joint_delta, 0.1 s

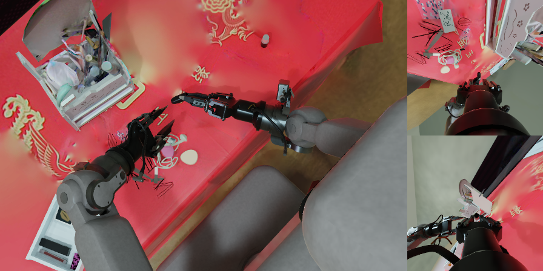R joints -74 67 9 64 73 13 -44, 432 -154 106, 87 49 -4, 27 -53 -80, 19. L joints 51 -81 -9 -75 -144 32 -59, 424 -89 129, 11 -85 -52, 79 -25 57, 37. Camera 139 88 1353, 15 -16 -98, -72 -69 0

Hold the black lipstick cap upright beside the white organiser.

R509522500463511512460481 L477504538537490496528499
